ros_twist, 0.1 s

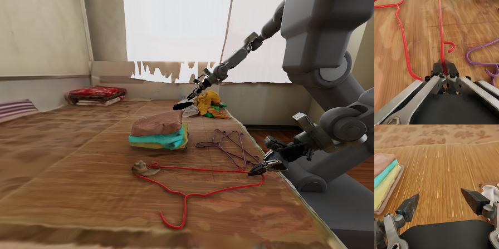R 558 -350 177, 76 10 -65, 14 -99 1, 87. L 288 309 27, 73 -11 -68, -14 -99 2, 6. Camera 473 792 364, 7 -95 -32, -100 -8 1

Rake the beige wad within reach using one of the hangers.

right_twist: {linear: {x: 0.000, y: 0.000, z: 0.000}, angular: {x: 0.00, y: 0.00, z: 0.00}}
right_gripper: {position: 0.088}
left_twist: {linear: {x: -0.033, y: 0.005, z: 0.004}, angular: {x: 0.00, y: 0.00, z: 0.00}}
left_gripper: {position: 0.000}
